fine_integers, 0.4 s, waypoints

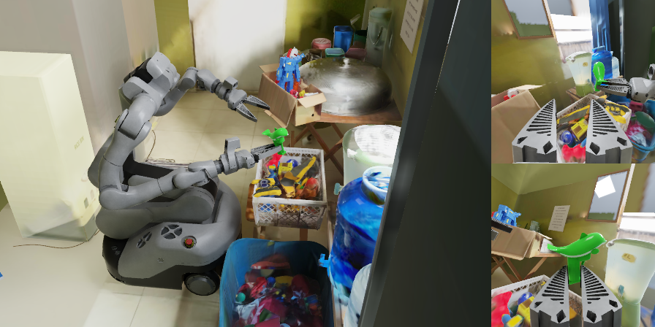R 499 -58 746, 88 45 12, 41 -87 27, 30. L 421 143 792, 83 -51 -23, -55 -80 -23, 82. Camera 523 -1551 1684, -8 82 -56, 100 10 0
49911,-5822,74553,-18477,-7234,-22344,3016,42124,14253,79180,21431,-8834,18200,8227

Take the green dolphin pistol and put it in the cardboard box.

51159,5121,77063,-17062,-6351,-23308,0,43774,12170,84517,20604,-10978,18516,8023
